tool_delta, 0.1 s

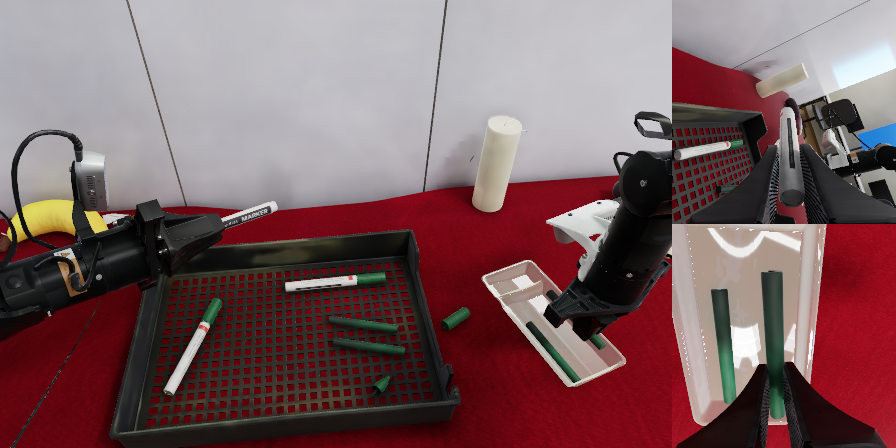R 288 524 368, -2 100 1, 90 1 43, 8. L -152 396 416, 80 15 58, 35 -90 -25, 13. Camera 570, -2 69 73, 100 3 0

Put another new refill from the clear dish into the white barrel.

R522474481501504477492 L474515517502501501487
